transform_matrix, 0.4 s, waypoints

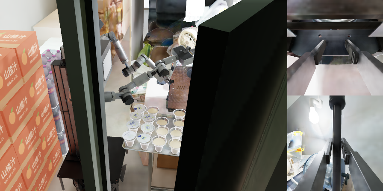R 702 97 537, 87 46 18, 48 -87 -11, 16. L 523 216 177, 69 -1 -73, 0 -100 0, 37. Camera 493 -1561 1277, -8 82 -56, 99 10 0
right matrix: -0.105 0.481 0.871 0.702 -0.186 -0.869 0.458 0.097 0.977 -0.114 0.181 0.537; gripper: 0.016
left matrix: 0.727 -0.005 0.686 0.523 -0.001 -1.000 -0.005 0.216 0.686 0.003 -0.727 0.177; gripper: 0.037

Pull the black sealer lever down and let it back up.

right matrix: -0.237 0.488 0.840 0.660 -0.127 -0.873 0.472 0.096 0.963 0.005 0.269 0.541; gripper: 0.012
left matrix: 0.727 -0.007 0.686 0.524 -0.004 -1.000 -0.006 0.216 0.686 0.001 -0.727 0.177; gripper: 0.036
